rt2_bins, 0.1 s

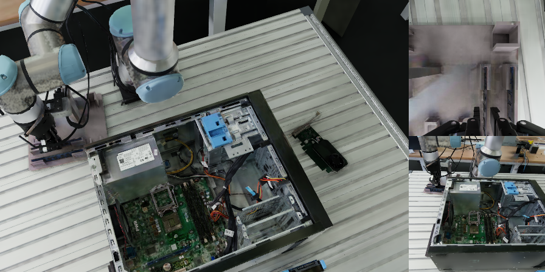R 152 -294 35, 0 0 -100, 99 -13 0, 17. Camera 686 -74 887, -42 17 -89, 37 93 0

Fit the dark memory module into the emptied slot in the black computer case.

0 128 128 128 128 128 128 204
